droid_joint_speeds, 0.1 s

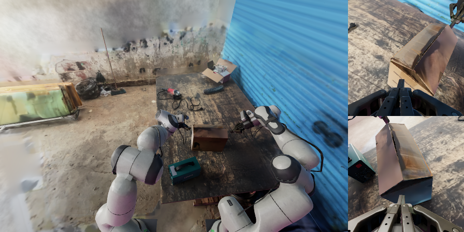R joints 112 -52 -122 -79 -3 100 -85, 630 -447 238, 4 66 -75, 92 -31 -23, 0. L joints -35 25 14 -101 -66 138 75, 666 -98 243, 21 -67 -71, -81 -52 25, 0. Camera -72 8 1149, 70 2 -72, 1 -100 -2

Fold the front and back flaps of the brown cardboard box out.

[-0.01, 0.05, 0.03, -0.14, 0.03, 0.10, 0.04, 1.00, -0.05, 0.05, -0.03, 0.06, 0.02, 0.05, -0.07, 1.00]
